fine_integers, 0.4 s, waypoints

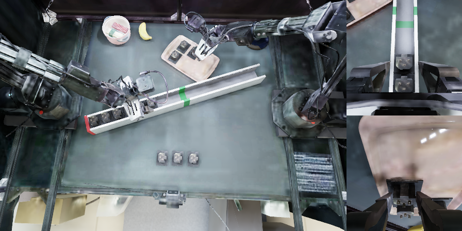R 260 -78 34, 28 40 -87, -83 56 -1, 31. L 3 102 79, 20 -53 -82, -93 -36 0, 54. Camera -270 -1 813, 30 2 -96, 4 -100 -1
25978,-7757,3396,-12465,23540,3176,3107,334,10182,7908,22339,-15408,6979,5373

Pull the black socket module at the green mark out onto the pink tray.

25805,-7787,3185,-12488,23595,3214,4866,334,10182,7907,22333,-15407,6976,5469
